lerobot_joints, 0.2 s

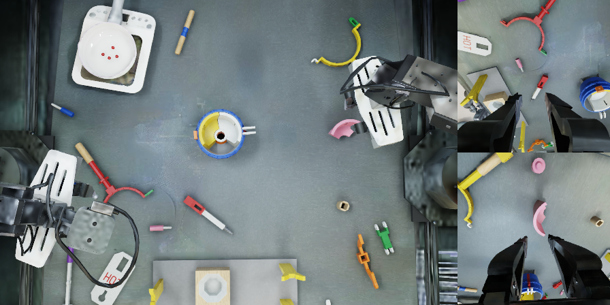R joints -32 -13 36 5 69 134, 118 -233 110, -9 -1 -100, -97 -23 9, 29. L joints -9 -31 28 -2 77 5, -43 227 233, -8 -25 -96, 96 -28 -1, 24. Camera 0 7 849, 7 0 -100, 0 -100 0
{"right_j1.pos": -32.2, "right_j2.pos": -13.0, "right_j3.pos": 36.2, "right_j4.pos": 5.1, "right_j5.pos": 69.0, "right_j6.pos": 133.8, "right_grip.pos": 49, "left_j1.pos": -9.4, "left_j2.pos": -31.2, "left_j3.pos": 27.6, "left_j4.pos": -1.6, "left_j5.pos": 77.0, "left_j6.pos": 5.4, "left_grip.pos": 40}

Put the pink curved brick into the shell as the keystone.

{"right_j1.pos": -33.0, "right_j2.pos": -12.4, "right_j3.pos": 36.5, "right_j4.pos": 5.1, "right_j5.pos": 69.0, "right_j6.pos": 133.9, "right_grip.pos": 49, "left_j1.pos": -9.4, "left_j2.pos": -31.2, "left_j3.pos": 27.6, "left_j4.pos": -1.6, "left_j5.pos": 77.0, "left_j6.pos": 5.4, "left_grip.pos": 41}
